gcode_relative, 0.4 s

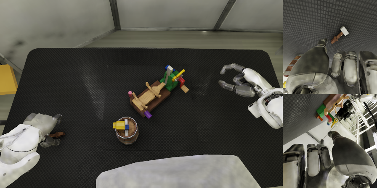R 546 -247 146, 28 82 -49, -95 32 -2, 30, tips -41 -78 199, -37 -113 198, -18 -77 99, 1 -78 93, 19 -85 82. L 357 380 53, -3 15 -99, 99 17 0, 60, tips -55 64 200, -54 135 201, -21 74 101, -1 77 95, 18 83 84. Camera 176 52 786, 42 0 -91, 1 -100 0

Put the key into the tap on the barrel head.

T1 G91 G1 X0.0 Y0.0 Z0.0 A0.0 B0.0 C0.0 S32.4
T2 G91 G1 X0.0 Y0.3 Z-11.6 A0.4 B-0.3 C-0.5 S34.2
T2 M100 (thumb) 7.2 13.4 -2.9
T2 M100 (index) 6.8 -15.4 -2.3
